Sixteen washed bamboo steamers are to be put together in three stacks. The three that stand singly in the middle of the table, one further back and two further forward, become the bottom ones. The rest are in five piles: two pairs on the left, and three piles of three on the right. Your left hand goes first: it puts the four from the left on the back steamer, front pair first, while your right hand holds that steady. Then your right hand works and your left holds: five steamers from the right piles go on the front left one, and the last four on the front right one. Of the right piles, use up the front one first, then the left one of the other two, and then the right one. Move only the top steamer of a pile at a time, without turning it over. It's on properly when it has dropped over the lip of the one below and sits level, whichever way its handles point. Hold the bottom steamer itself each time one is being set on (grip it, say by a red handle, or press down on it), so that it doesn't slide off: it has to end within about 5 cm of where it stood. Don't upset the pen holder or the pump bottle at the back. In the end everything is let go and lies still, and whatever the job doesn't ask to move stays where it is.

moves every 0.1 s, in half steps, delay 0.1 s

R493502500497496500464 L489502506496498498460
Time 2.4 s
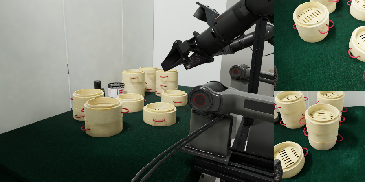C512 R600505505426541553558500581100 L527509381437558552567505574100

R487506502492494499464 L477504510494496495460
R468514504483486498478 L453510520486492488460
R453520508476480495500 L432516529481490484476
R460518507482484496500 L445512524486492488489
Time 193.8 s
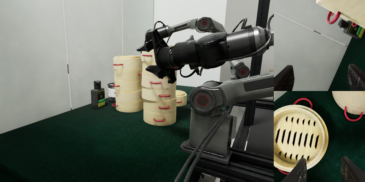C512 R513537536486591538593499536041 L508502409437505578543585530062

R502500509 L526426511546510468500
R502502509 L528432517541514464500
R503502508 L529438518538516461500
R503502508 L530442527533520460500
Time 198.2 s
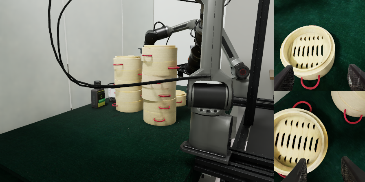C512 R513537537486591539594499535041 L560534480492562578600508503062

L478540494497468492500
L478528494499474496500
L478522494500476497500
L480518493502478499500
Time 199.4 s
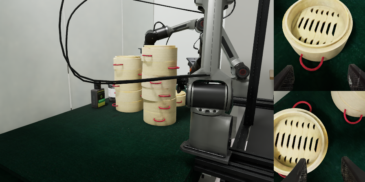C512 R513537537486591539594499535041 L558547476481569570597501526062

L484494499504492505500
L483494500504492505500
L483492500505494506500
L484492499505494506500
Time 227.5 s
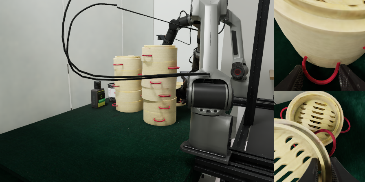C512 R540517563468588534572499570014 L552561482477568569596502530041

R524484439501508502490
R532484426500512503490
R524486445500510503490
R525488444498510501490
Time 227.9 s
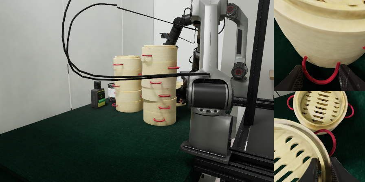C512 R544515555468588536575500566014 L552562482477568569596502530041

R532490436497510500490
R538490421494512499490
R531492444497510500490
R528498444499500498490
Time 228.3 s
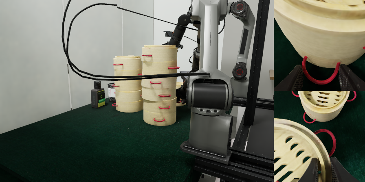C512 R548513544469588535578503562014 L552562482477568569596502530041

R529502436503490498490
R530502430503486498490
R528506427506474498490
R528510424510466497490
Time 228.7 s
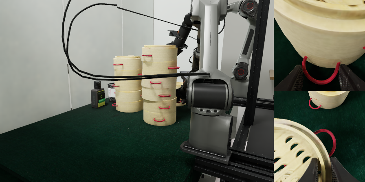C512 R553514532467588534575502567014 L552562482477568569596502530041

R525516426513456498490
R521516432513452498490
R520518440514450499490
R518518444516450498490
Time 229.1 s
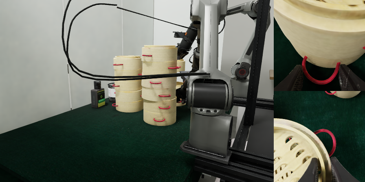C512 R557517520461587530556497583014 L552562482477568569596502530041

R511512462513466500490
R508512467510470500490
R508512471511470502490
R510512470511470502490
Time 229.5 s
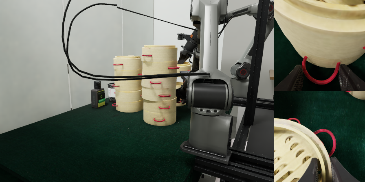C512 R559519514457586527542493590014 L552562482477568569596502530041

R508514477508474501490
R510522480508478497490
R514530479505482494490
R519538478504482489490
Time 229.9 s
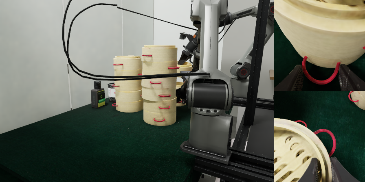C512 R558518512448581526533491594014 L552562482478569569596502529041

R520540477503484488490
R522546479502486483490
R523554478501488482490
R526554478501488482490
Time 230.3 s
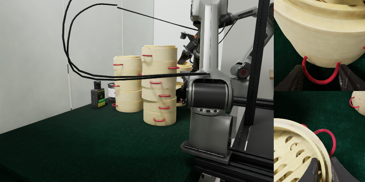C512 R558518512445579527531490594014 L552562482478568569596502529041

R526554478500490480490
R526552478500490480490
R528550477499490478490
R529550478499490478490
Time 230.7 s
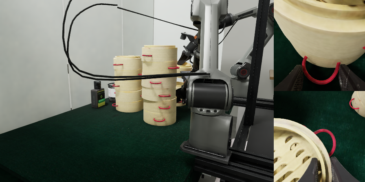C512 R558518512445579527531489594014 L552562482477568569596502529041

R529550478499490478490
R529550478499490478490
R529550478499490478490
R529550478499490478490
R528550477499490478490
R529550478499490478490
R529550478499490478490
R528550477499490478490
R522546483499490478490
R517544490499488478490
R505538506499484478490
R493528520500482480490
R481516532500480483490
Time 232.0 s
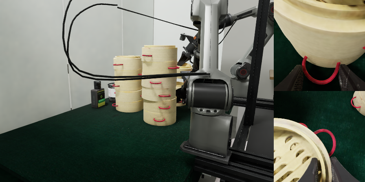C512 R557520513447581525528489595014 L552562482477568569596502529041

R475502534500482490490
R476494528499486496490
R482496519499482498490
R484500512499474498490
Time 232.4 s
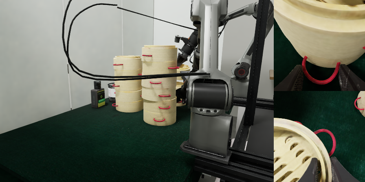C512 R554522518450584519517488598014 L552562482478569569596502529041

R490502503499466498490
R492504496500460500490
R496506491500456500490
R496508488499452498490
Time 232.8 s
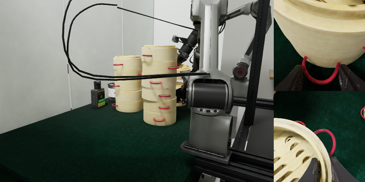C512 R553522519448584511500488599014 L552562482478569569596502529041

R498510484499450498490
R498508481497450500490
R502508479497456500490
R503508478497462500490
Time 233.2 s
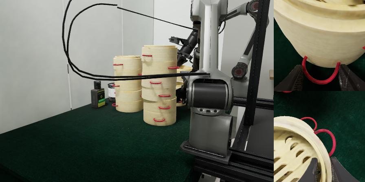C512 R553524517447585497474487596014 L552562482478569569596502529041

R504506479497468500490
R503506480497474500490
R502504483497476500490
R500502487496484501490
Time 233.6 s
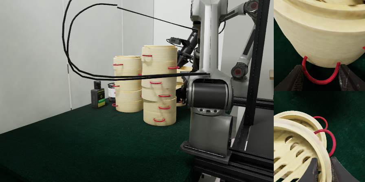C512 R554525515448585488457487589014 L552562482478569569596502529041

R500500490494492499490
R500500493494496499490
R500500493
R501500494
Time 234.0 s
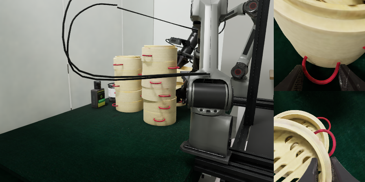C512 R554525514448584486455487588014 L552562482478569569596502529041

R500502493
R498502494
R498500494
R500500493
R500500493
R500500493
R500500493
R500500493
R499500496
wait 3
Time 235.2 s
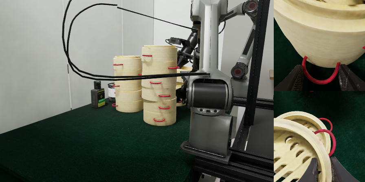C512 R554525514448584484454488588014 L552562482478569569596502529041

hold
R494502499
R490504500498500501490
R479510498498500504490
R470514497498498507490
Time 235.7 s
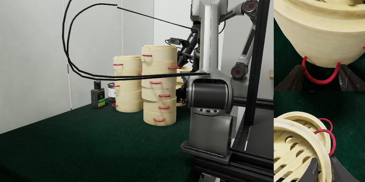C512 R553526514449584483454490588014 L552562482478569569596502529041

R464516499499498508490
R462518499499500508490
R468518497500500507490
R475516496
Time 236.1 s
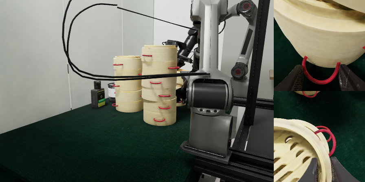C512 R548528513446582481454490588014 L552562482478569569596502529041

R482514493
R487514492
R488514494
R488512497
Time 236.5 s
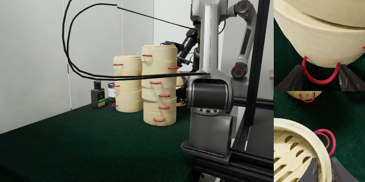C512 R545530513445581481454489588014 L552562482478569569596502529041

R486512501502500496490
R484510505502500493490
R486514508501502492490
R489516508502500489490
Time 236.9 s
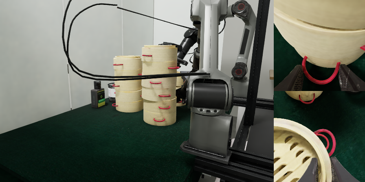C512 R543531513446582481454491588014 L552562482478569569596502529041

R492518506500500487490
R492518506499498486490
R496520505499498486490
R499520506499498486490
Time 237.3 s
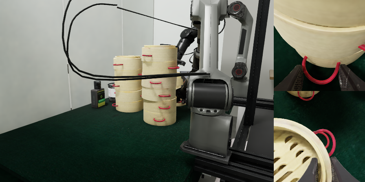C512 R542533514452585479454496589014 L552562482477569569596502529041

R504520502500500487490
R507520500500498487490
R510520497502498489490
R512518496500498490490
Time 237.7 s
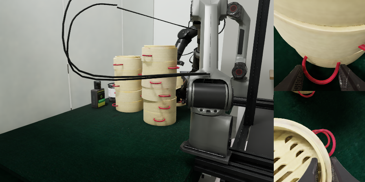C512 R541534514456587477454500589014 L552562482477569569596502529041

R512518496501498492490
R510518497502498493490
R510518497502498493490
R510518497501498494490
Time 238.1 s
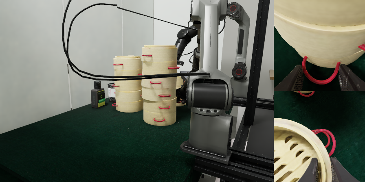C512 R541534514456587477454500589014 L552562482477569569596502529041

R512516496500498493490
R512518496500498493490
R512518496501498494490
R510518497502498493490
R510518497502498493490
R512518496500498493490
R512518496500498493490
R512518496501498494490
R510518497502498493490
R510518497502498493490
R512518496500498493490
R512518496500498493490
R512516496501498494490
R510518497502498493490
R510518497502498493490
R512518499501498494490
R512516496501498494490
R512518496500498493490
R512518496500498493490
R512518496501498494490
R510518497502498493490
R506512498502498493529
R503506498500498493529
R502502499501498494522
R500498497
R500486497
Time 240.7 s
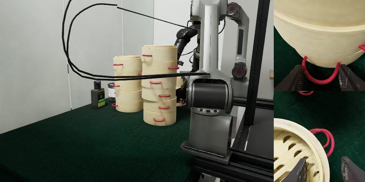C512 R541534514458588477454501589042 L552562482477569569596502529041

R502476496
R503448498
R505422496
R505416516503506498500
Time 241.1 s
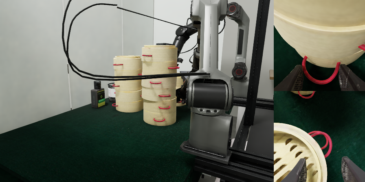C512 R540527515458588477454502589042 L552562482477569569596502529041

R505424534504512495500
R504458559504520492500
R504484579503528490500
R502504583503530490500
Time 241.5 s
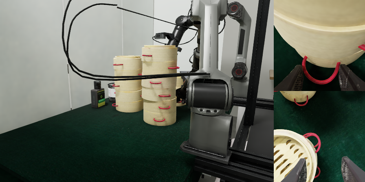C512 R539517522458589481462502592042 L552562482477569569596502529041

R502516586501530492500
R500516587502530493500
R500516593502530493500
R500512567504522495500
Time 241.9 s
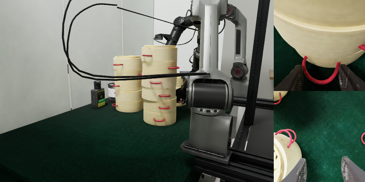C512 R539519534458590487476503597042 L552562482477569569596502529041

R500512567502522496500
R501512574503524498500
R499514588503528498500
R500512567503522498500
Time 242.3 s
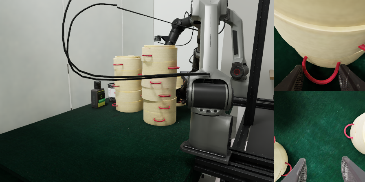C512 R538520545458591492488504599042 L552562482477569569596502529041

R498510571504522499500
R497510580504524499500
R497510592506528501500
R500510570506522501500
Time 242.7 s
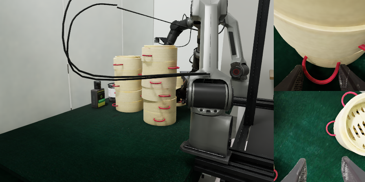C512 R537522556458591497501504600042 L552562482477569569596502529041

R500510570504522502500
R497510580505524504500
R497510592505528504500
R498508571505522504500
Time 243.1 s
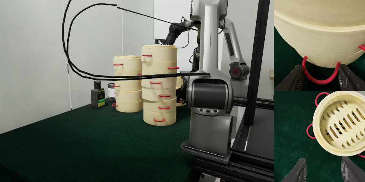C512 R537524568457590502513504599042 L552562482477569569596502529041

R501506564507520502500
R500506560507518502500
R498504561507518502500
R501504554505516504500
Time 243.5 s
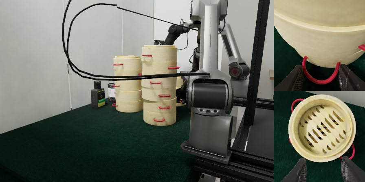C512 R536525579456589508525504597042 L552562482477569569596502529041

R502504546507512502500
R500502537507510502500
R498500531506508501500
R499500528506508501500
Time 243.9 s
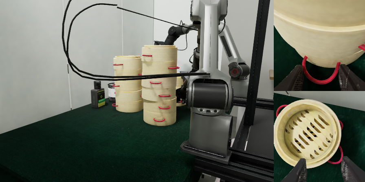C512 R536526584455589511529503596042 L552562482477569569596502529041

R502502529506508501500
R505502526506508501500
R504502529506508501500
R504500525506508501500
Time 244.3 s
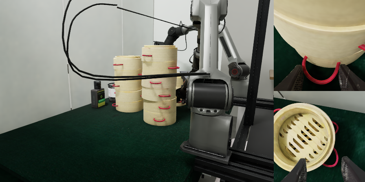C512 R536527586454588512532503595042 L552562482477569569596502529041

R502498519506506501500
R502498513504504499500
R501498512
R503498510
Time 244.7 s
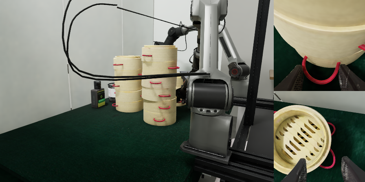C512 R536527588454588514534503594042 L552562482477569569596502529041

R503500508
R503500508
R503500508
R503500508
R503500508
R503500508
R502500506
R502498506
